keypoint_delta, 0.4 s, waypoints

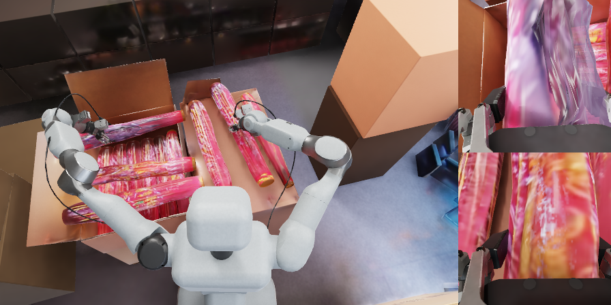R 33 1153 829, -20 85 48, 92 0 38, 77. L -583 1124 772, 37 86 35, 31 24 -92, 76. Camera 2023, -1 86 51, 100 1 0

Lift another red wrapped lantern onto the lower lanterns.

R501484501536500516462500485 L500500500487490537513510462
